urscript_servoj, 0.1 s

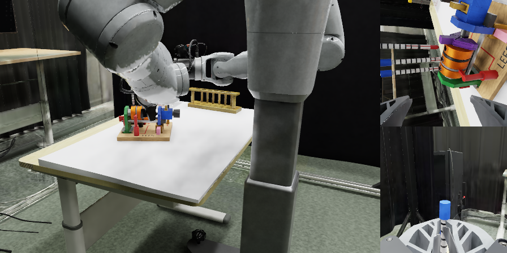R joints -112 -71 90 -103 20 -9 22, 442 -156 218, 88 47 -2, 47 -88 -5, 6. L joints 48 -49 7 -104 31 31 6, 403 -50 150, 69 -61 -39, -32 23 -92, 59. Camera -139 736 389, 41 -85 -32, -90 -43 0
servoj([-1.9518, -1.2413, 1.5677, -1.8028, 0.3571, -0.1628, 0.3847]) # right
rq_move(235) # right
servoj([0.8317, -0.8537, 0.1153, -1.8199, 0.5469, 0.5384, 0.1027]) # left
rq_move(64) # left

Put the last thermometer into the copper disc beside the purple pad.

servoj([-1.9486, -1.2404, 1.5667, -1.7936, 0.3581, -0.1698, 0.3901]) # right
rq_move(254) # right
servoj([0.8408, -0.8761, 0.1132, -1.8338, 0.5428, 0.5920, 0.0837]) # left
rq_move(60) # left
